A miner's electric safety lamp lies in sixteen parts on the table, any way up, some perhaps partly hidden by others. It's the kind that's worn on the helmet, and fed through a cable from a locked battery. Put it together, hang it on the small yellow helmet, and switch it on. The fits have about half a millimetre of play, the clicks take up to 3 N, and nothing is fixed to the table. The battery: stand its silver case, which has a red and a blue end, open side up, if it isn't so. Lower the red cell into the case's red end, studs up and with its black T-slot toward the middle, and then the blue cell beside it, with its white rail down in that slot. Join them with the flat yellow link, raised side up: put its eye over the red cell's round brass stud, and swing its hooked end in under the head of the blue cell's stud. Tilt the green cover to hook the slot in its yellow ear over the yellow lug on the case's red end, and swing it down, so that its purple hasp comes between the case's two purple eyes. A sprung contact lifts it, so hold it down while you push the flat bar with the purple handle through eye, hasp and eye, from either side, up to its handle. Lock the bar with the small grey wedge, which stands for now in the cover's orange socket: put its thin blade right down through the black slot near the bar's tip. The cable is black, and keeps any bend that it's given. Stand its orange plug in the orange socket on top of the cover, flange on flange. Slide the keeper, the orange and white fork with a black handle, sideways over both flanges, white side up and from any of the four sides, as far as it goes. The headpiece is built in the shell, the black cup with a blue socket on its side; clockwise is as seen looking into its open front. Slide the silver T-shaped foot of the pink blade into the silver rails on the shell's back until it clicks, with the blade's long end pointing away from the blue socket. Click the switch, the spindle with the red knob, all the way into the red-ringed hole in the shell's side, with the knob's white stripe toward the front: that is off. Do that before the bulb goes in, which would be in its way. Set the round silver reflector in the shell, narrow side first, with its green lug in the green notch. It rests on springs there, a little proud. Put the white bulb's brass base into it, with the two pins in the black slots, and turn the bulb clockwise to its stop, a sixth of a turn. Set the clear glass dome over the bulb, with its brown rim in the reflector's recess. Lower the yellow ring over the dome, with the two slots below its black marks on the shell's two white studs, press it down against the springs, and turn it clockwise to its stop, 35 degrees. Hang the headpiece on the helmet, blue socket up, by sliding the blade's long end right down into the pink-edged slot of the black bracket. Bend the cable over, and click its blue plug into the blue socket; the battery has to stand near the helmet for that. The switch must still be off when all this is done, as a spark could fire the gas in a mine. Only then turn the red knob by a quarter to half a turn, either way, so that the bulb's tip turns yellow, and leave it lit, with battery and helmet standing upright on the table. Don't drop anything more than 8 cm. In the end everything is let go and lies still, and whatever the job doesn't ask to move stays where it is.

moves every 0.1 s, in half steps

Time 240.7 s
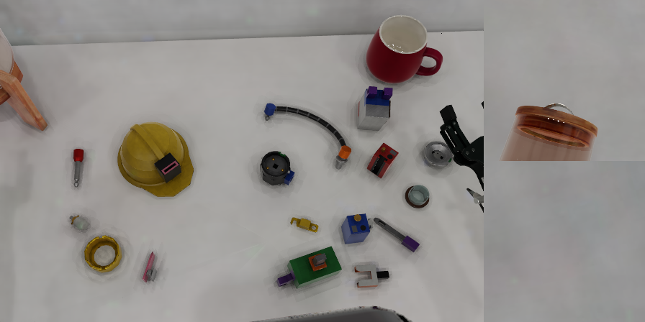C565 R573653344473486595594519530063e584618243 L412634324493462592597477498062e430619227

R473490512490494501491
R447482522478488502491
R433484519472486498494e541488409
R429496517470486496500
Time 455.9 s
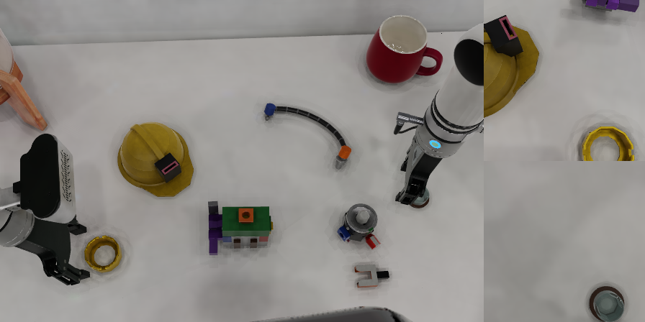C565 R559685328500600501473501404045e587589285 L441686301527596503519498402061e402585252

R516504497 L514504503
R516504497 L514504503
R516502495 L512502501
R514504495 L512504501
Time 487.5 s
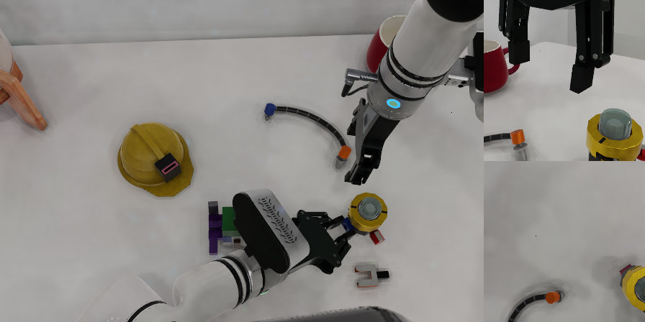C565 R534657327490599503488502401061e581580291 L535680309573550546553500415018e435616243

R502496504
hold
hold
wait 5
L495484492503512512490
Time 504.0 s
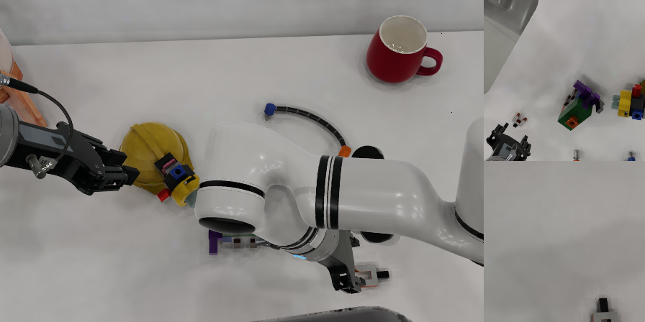C565 R536677295548588503506500400047e546593285 L468630308557580516445524580022e401584252

R501502490500498494500 L525492488504538498500
Re499482510 L525492490504536498500
R504498502e499480512 L525492490504536498500
R500496506 L527492488504538498500
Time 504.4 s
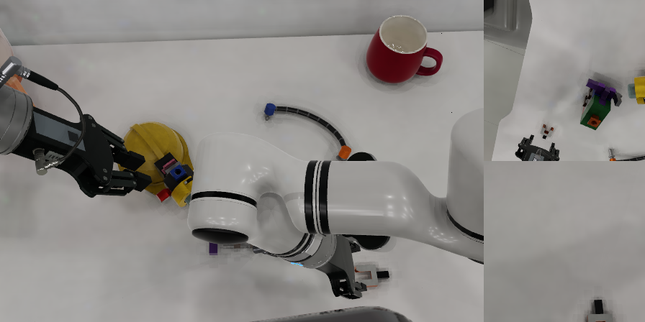C565 R536677294549587504507500400047e544591285 L472628306561579503469520593022e405582259

R500498504 L527492488506538498500
L525490488506538498500
L525492488504538498500
L518494493500522498500
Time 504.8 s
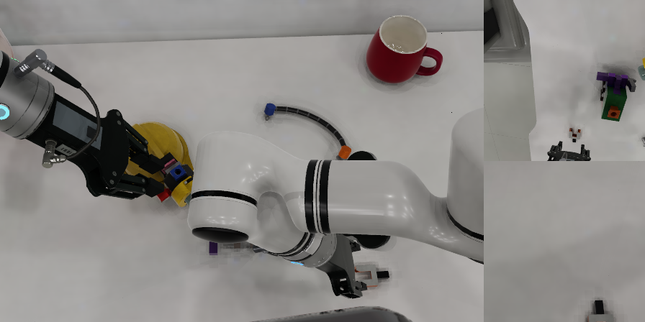C565 R536677294549587503507500400047e544591285 L477626304562578490495517598022e411579266

Re495482508 L516494495500518500500
Re495482508 L514496493504524500500
R498498504 L518494493504524500500
L515496491502522500500
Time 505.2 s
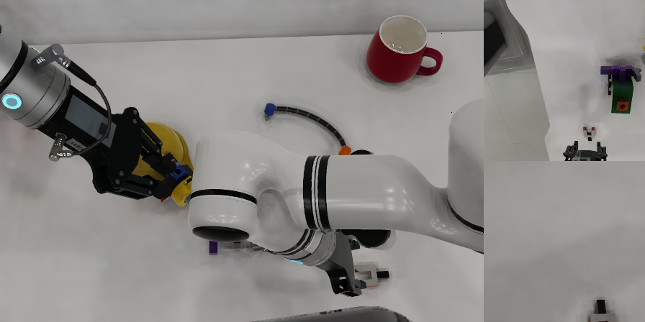C565 R536677295549587504507501400047e544589286 L479625303560578482510514598022e416576270

L516496493502522500500
L514496493502522500500
L512496495502516500500
Re494486506 L506498498500506500500
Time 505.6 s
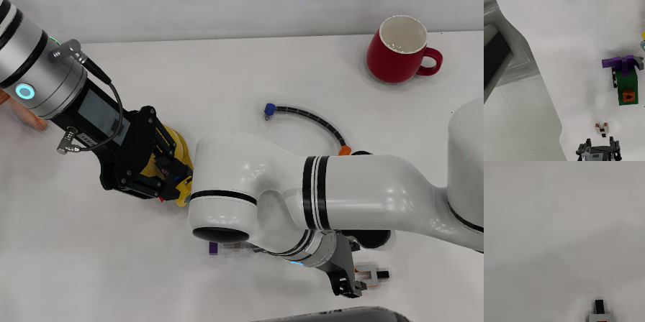C565 R536677294549587503507500400047e544589286 L482624302558578477522512597022e420574273

Re496488506
R498498504
hold
hold
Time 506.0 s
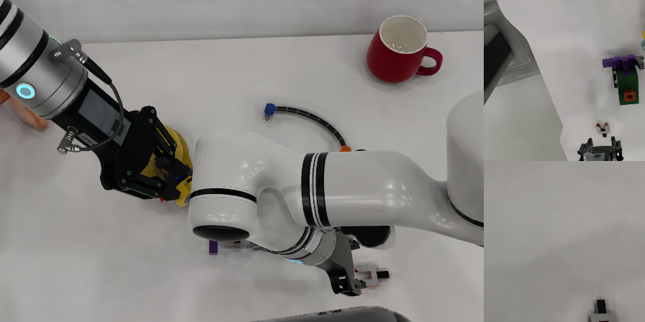C565 R536677295549587504507500400047e544588287 L482624302558578476523512597022e420574273

hold
hold
hold
hold
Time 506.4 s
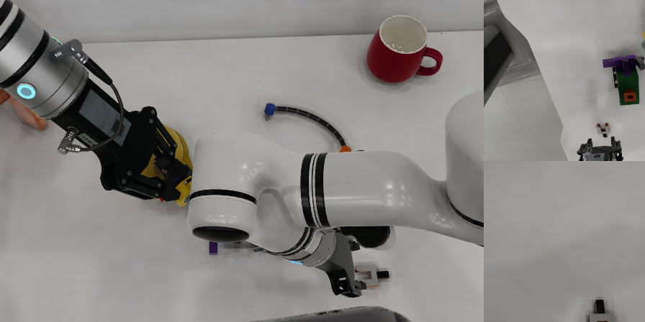C565 R536677295549587503507500400047e543587287 L482625302558578476523513597022e420574273

hold
R502506500
R504512500
R504512500
R504514498
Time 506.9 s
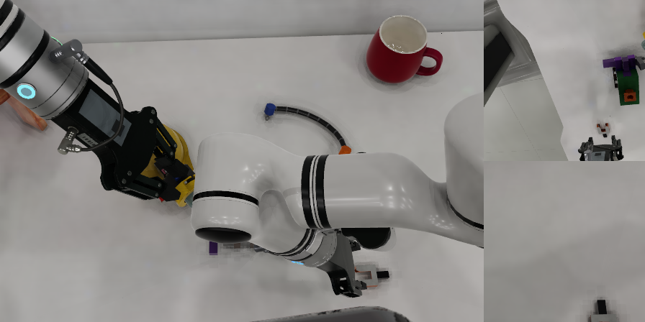C565 R537679295549587504506500400047e544588287 L482625302558578476523513597022e420574274

R504516498
R504514498
R504514500e496496500
R504516500e496494500
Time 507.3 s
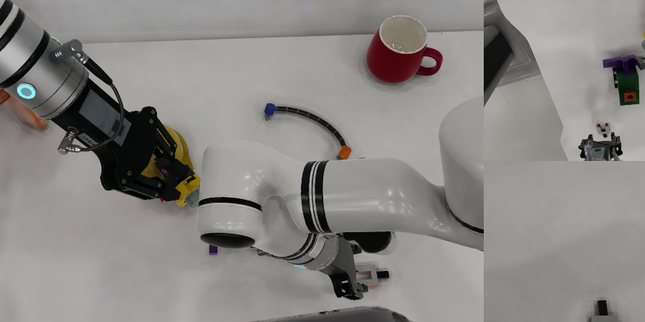C565 R538682295549587503507500400047e543589286 L482625302558578476523513596022e420574274

R502512500
R504510500
R504514498
R504514498
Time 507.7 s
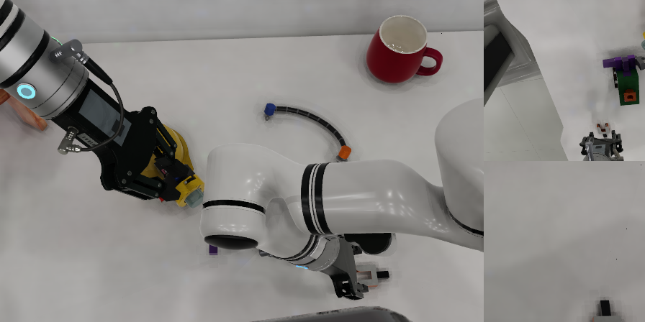C565 R538684295549587504506501400047e543589286 L482625302558578476523513596022e420574274

R504514498
R504516498
R504514498
R504514498
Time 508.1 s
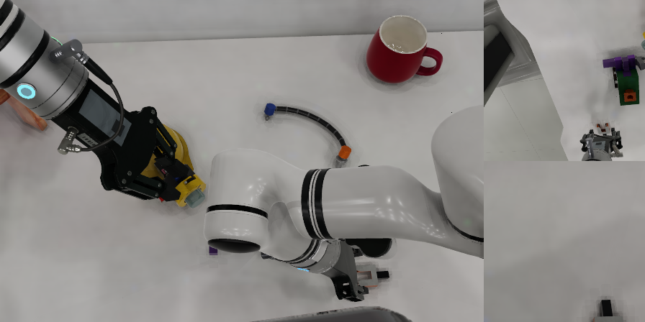C565 R539687295549587504506500400047e543590285 L482625302558578476523513596022e420574274

R506514500
R506512500
R506512498
R506514498
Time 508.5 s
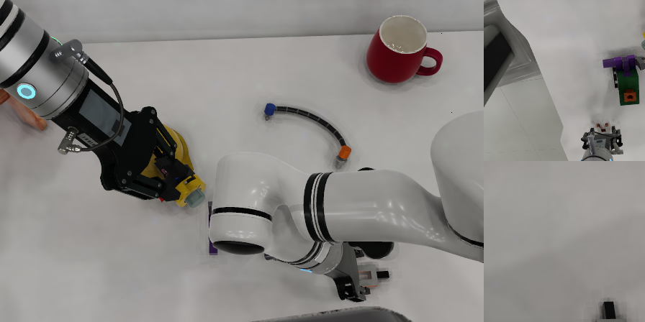C565 R540689295549587504506501400047e544591285 L482625302558578476523513596022e420574274

R506514498
R506514498
R508514497
R506512498
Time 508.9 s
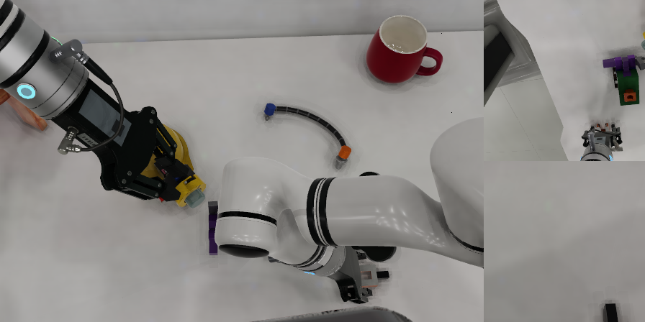C565 R541691295549587504506500400047e544592284 L482625302558578476523513596022e420574274

R504506498
hold
R500502498500500500472
R500502500500500500472
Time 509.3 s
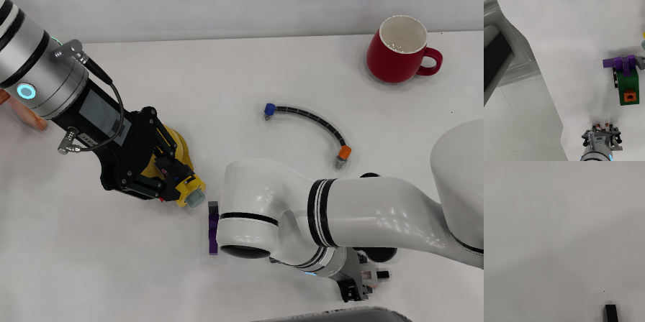C565 R542692295549587504506500400033e544593284 L482625302558578476523513596022e420574274

R500502500500500500482
R500502498500500500490
R500502498500500500490
R500502498500500500490
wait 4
R500474498
R500448498
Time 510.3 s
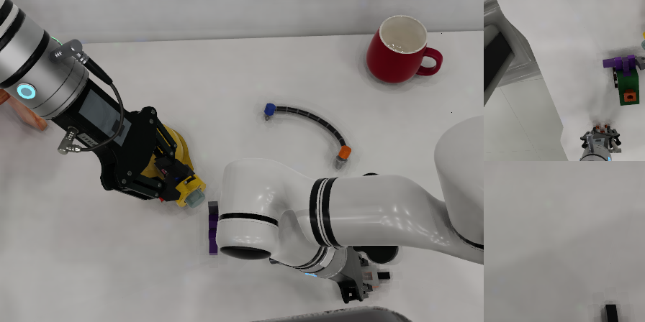C565 R541689294549587503506500400029e545591285 L482625302558578476523513596022e420574274

R490440505492488507490
R480446505485478511490
R474464504483474513490
R472478504483472515490
